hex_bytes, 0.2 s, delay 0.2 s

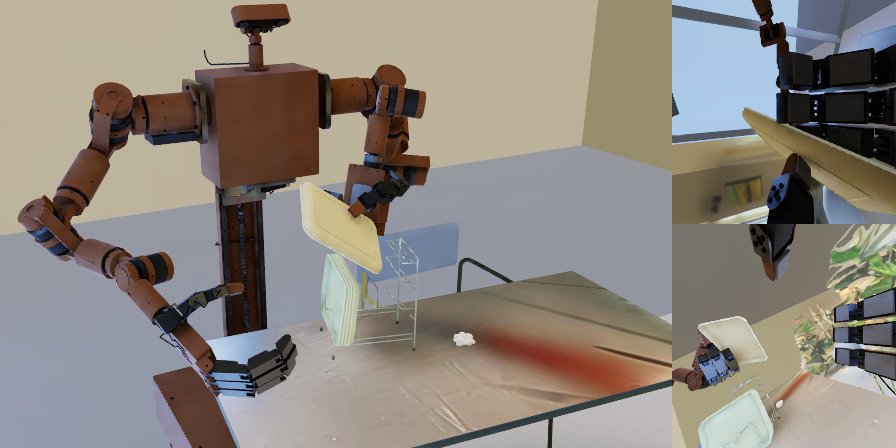R -164 641 1293, 64 -60 48, -62 -77 -13, 97, tips -132 -37 143, -203 -147 123, -180 -178 120, -154 -204 107. L 18 553 1579, -57 -35 -75, -72 65 25, 0, tips -140 70 116, -116 86 109, -68 86 95, -46 109 84. Camera 939, 0 34 94, 100 0 0

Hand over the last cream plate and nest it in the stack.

7FF7EA80080080080025F8008008007F27F77F680080080080080080084F9047C99BB65F61EFFF800800800800800800800800800800800800
